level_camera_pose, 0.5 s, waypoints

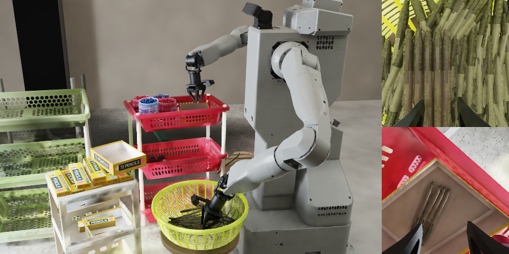R 37 611 2099, 13 99 -10, -56 -1 -83, 48. L 55 954 1442, -46 89 -4, -10 0 100, 35. Camera 1286, 0 34 94, 100 0 0
R509653775513599490444499417048 L514739611454589496490500600035

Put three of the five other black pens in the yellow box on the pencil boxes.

R510652774513599490445499417049 L513738610453588495491500600037
